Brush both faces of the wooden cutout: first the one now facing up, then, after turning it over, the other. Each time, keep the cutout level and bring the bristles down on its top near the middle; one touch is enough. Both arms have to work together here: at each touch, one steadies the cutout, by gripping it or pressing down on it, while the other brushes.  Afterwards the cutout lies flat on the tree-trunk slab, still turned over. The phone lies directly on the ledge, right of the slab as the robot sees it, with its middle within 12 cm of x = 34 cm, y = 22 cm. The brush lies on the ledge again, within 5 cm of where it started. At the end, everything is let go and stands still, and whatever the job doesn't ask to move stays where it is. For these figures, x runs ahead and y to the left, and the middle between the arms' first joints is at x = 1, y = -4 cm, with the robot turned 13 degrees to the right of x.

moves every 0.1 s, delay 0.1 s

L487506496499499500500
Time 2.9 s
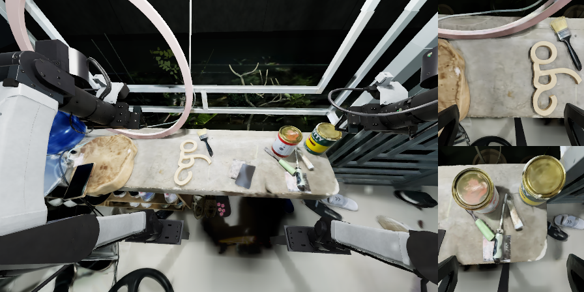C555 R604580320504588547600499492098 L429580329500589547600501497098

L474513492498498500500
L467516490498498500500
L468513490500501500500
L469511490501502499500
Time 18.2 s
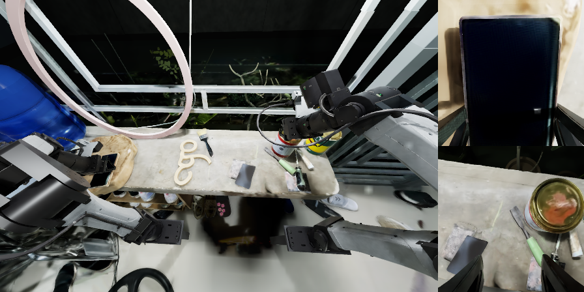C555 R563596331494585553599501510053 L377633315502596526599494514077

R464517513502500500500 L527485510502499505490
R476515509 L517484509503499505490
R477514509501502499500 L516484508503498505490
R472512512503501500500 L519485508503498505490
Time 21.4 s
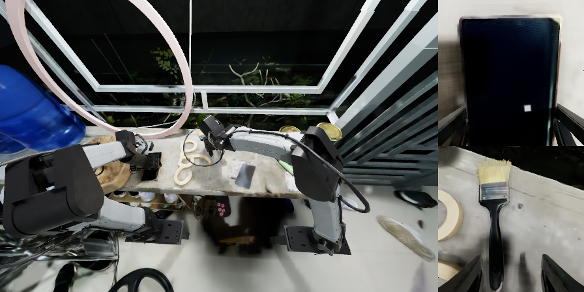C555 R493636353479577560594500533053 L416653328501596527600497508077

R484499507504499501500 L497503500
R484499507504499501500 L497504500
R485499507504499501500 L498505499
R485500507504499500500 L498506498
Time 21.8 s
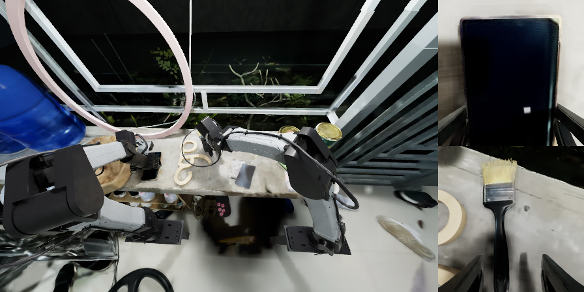C555 R490638354478577560594500534053 L416653329499596529600498509077

R487498506504499500500 L499506497
R489496505504499500500 L499506497
R491494505504500501500 L499506497
R491493505504500501500 L499506497
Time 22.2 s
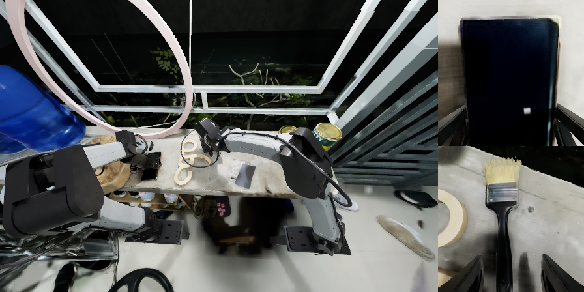C555 R489639354478577560594499535053 L416653329499596529600498509077

R491494505504500501500 L499506497
R491494504504500501500 L499506497
R494496503 L499506497
R497498501 L499506497
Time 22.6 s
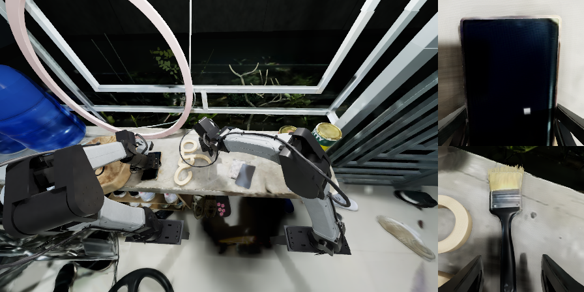C555 R487638355477575562594500535053 L416653329499596529600498509077

L499506497
L499506497
L499506497
L499506497
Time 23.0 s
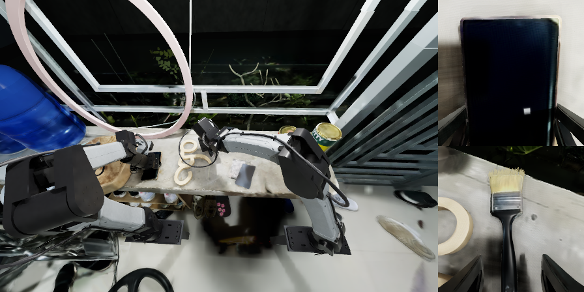C555 R487638355478575563594499535053 L416653329499596529600498509077

L499506497
L500503498499500501522
L500500500499500501522
L500485500499501501518
L499470498500501501500
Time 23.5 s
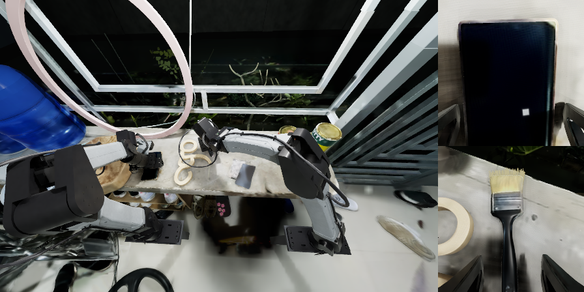C555 R487638355478575563594499535053 L416653330499596529600498508097

L498461502503501501500
L506455505510502503460
L515453504514503503460
L518461499512503502470
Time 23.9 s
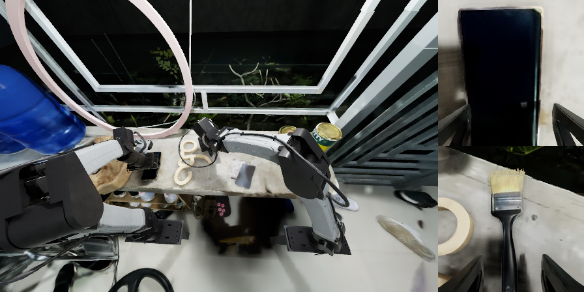C555 R487638355478575563594499535053 L419646326500596528600498507067

R496512504499498500500 L524474491510502501488
R492524509499497500500 L531486482507502500494
R492530509499496499500 L530489481506501500500
R497529505498496499500 L529487481507500500500
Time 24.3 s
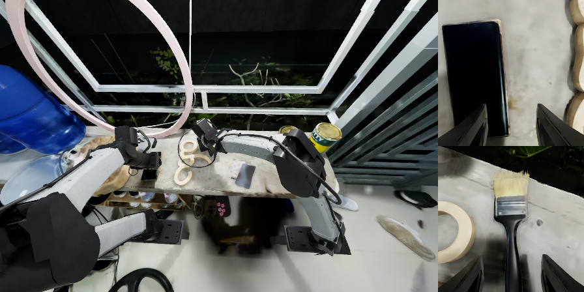C555 R485641357476574564593499536053 L428639324502593537600498500047

R500520503498497500500 L526488482507499501500
R502513501 L524489482507499502500
R505512499 L512492488505497502500
R506516498497500499500 L507493490504496502500
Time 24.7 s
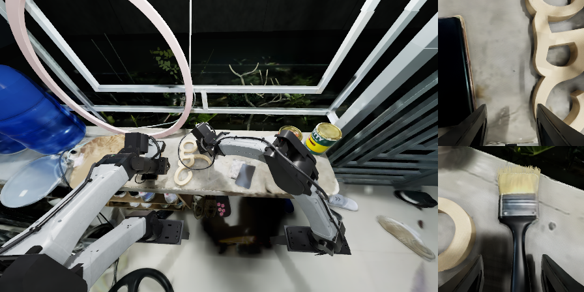C555 R482646358474573564592499539053 L440636319505590544600497495047

R507518497496500498500 L506494490504496502500
R508520497496500498500 L508493490504497502500
R509519498496500498500 L506493492504497502500
R509516498497500499500 L503495494504496503500
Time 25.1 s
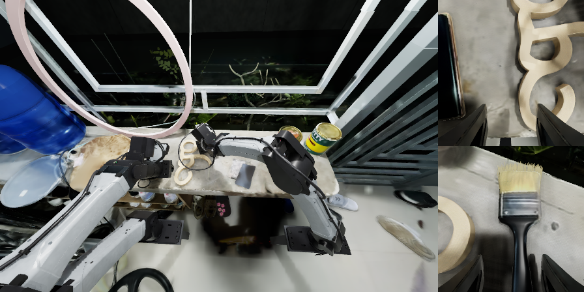C555 R482647358474573564592499539053 L445635316506588546600497494047

R509516497497500499500 L501495494503496503500
R509518496496500498500 L499495494503496503500
R510518496496500497500 L499495495503497502500
R510518496496500498500 L500495495504497502500
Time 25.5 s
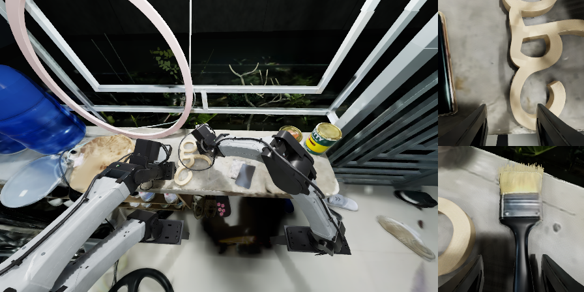C555 R482648358473572564592500539053 L448634314505588548600497494047

R510517497496500498500 L499495496503497503500
R510516496496500498500 L496496497502497503500
R509516496496500498500 L493496499502496503500
R510516496496500498500 L493496500502497502500
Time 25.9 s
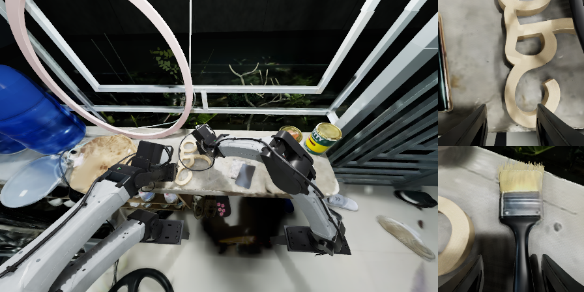C555 R482648359473572564592500539053 L449634313505587549600498494047

R510516496496500498500 L494496500502498502500
R510516496496500498500 L494496499502498502500
R507512496496500498500 L495497500502498502500
R504506499 L496498500
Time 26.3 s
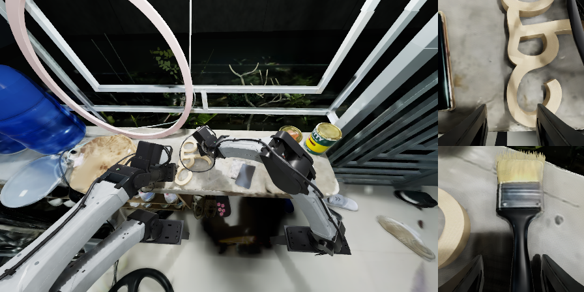C555 R483651357474574562592499539053 L448633313503586550600499495047

R504503500 L497499500
R503502500
R502501500
hold
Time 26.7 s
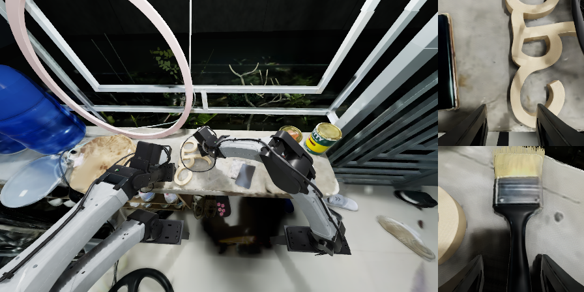C555 R483652357474575561592499539053 L448633313502586551600500496047

hold
hold
hold
R499500500501500500460
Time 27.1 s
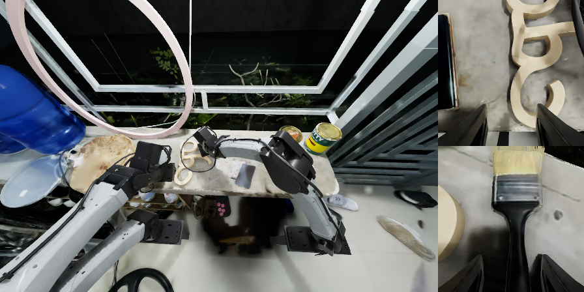C555 R484652357475575561592499539053 L448633313502586551600500496047

R499499500501500500460
R500499500500500500469
R500500500500500500481
R500500500501500500482
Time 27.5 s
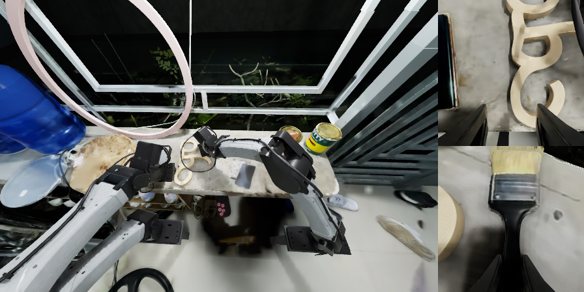C555 R484652357475575561592499539019 L448633313502586551600500496047

R500500500500500500482
R500485499499498499490
R499470498498497499490
R498460498499497499490
R494451490497492500490
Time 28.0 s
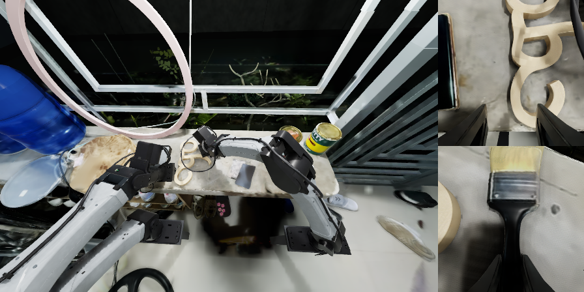C555 R485652356478578558592496540019 L448633313502586551600500496047

R490443481496488500490
R487444485498489503490
R484442483499489504490
R482442474498487503490
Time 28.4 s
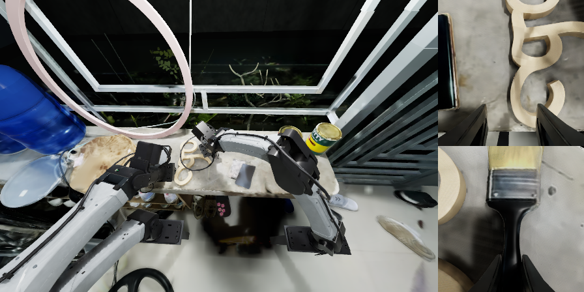C555 R488648350482586548588493547019 L448633313502586551600500496047

R482445477499488503490
R478443477500487505490 L502515503
R481444476499487504490 L504529506
R484447476499488504490 L503536507
